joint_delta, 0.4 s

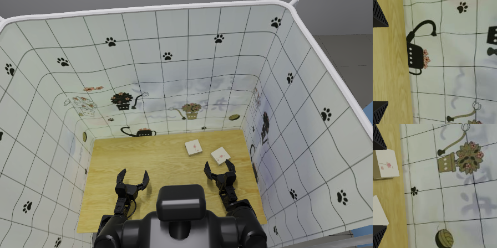R joints 40 -13 0 -143 -20 21 -4, 408 -202 129, 95 17 -26, 14 -98 -15, 108. L joints 48 13 10 -143 14 14 -4, 376 236 126, 96 -13 -25, -14 -99 0, 108. Camera -106 -13 1285, 55 -3 -84, -4 -100 0

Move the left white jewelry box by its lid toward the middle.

R288447606593304612345500
